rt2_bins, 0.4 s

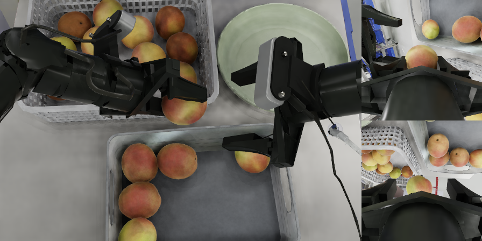R 319 -60 160, 18 74 -64, -98 14 -12, 79. L 339 13 147, 12 -80 -59, 9 60 -79, 49. Camera 3 1 726, 47 2 -88, 1 -100 -2

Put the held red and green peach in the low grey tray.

0 130 130 132 141 132 136 13 124 124 128 114 131 134 119
